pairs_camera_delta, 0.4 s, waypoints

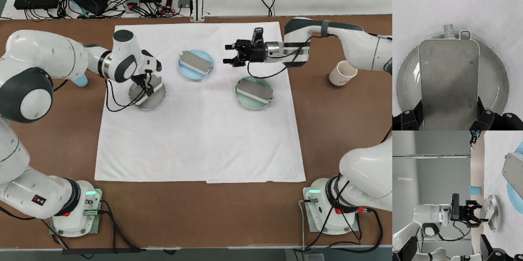R 120 -329 1013, -100 3 1, 2 36 93, 88. L -249 -195 1132, 2 39 92, 70 66 -29, 71. Camera 1033, -1 -36 -93

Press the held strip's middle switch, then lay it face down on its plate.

R: position x=+0 y=-1 z=+0 rotation rx=+0.0 ry=+0.0 rz=+0.0 grip=+1 | L: position x=-6 y=+3 z=+18 rotation rx=+1.5 ry=-0.5 rz=+0.1 grip=-40
